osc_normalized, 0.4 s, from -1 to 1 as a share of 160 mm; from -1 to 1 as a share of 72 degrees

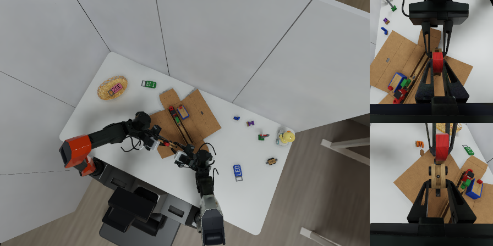R 281 -50 139, 22 91 -36, 96 -13 26, 29. L 277 -8 178, 8 -80 -60, -95 12 -28, 13. Camera 224 -130 1103, 19 8 -98, 41 -91 0

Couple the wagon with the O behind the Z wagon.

[-0.001, 0.001, 0.000, -0.002, 0.003, 0.000, 0.60, -0.001, -0.031, -0.015, 0.000, 0.000, 0.000, 1.00]
